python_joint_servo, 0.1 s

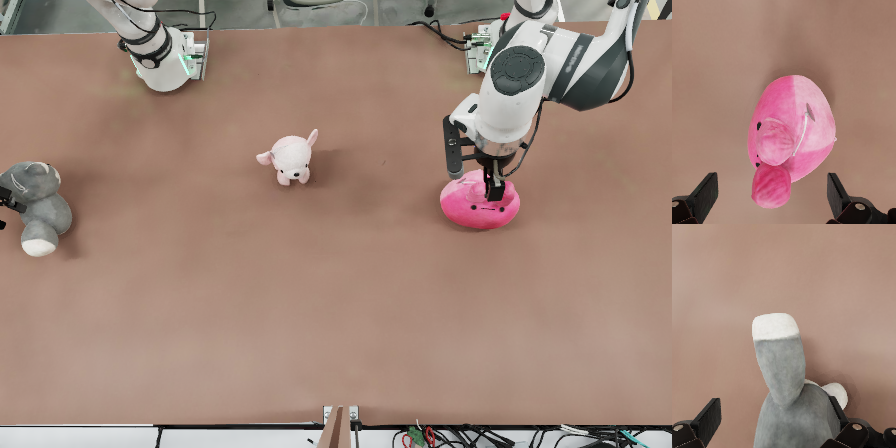R joints -21 27 -18 -107 42 113 -76, 527 -785 140, 16 50 -85, 29 -85 -44, 88. L joints -15 3 -12 -122 13 118 57, 484 334 245, -2 20 -98, -100 0 2, 89. Camera 875 27 1041, -34 -3 -94, 0 100 -3
right.servo_j([-0.369, 0.475, -0.318, -1.872, 0.725, 1.975, -1.324])
right.gripper.move(0.088)
left.servo_j([-0.260, 0.046, -0.217, -2.121, 0.220, 2.056, 0.997])
left.gripper.move(0.089)

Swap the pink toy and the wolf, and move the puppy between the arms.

right.servo_j([-0.405, 0.522, -0.303, -1.816, 0.759, 1.934, -1.364])
left.servo_j([-0.265, 0.044, -0.222, -2.147, 0.247, 2.098, 1.032])
